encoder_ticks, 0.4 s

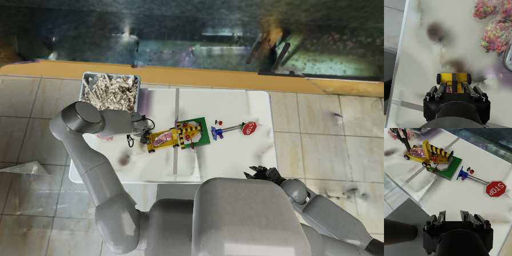R joints 24 -16 -102 139 55 -31 2, 251 -229 241, 36 34 -87, 68 -73 0, 39. L joints -39 -56 131 -89 111 -21 -16, 414 303 107, 0 1 -100, 96 28 0, 39. Camera 70 47 1388, 32 0 -95, 5 -100 1
2320,1866,892,3634,2669,1695,2071,39,1603,1413,3543,1034,3314,1814,1865,39

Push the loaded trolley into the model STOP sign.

2320,1866,892,3634,2669,1695,2071,40,1495,1439,3570,964,3324,1791,1832,40
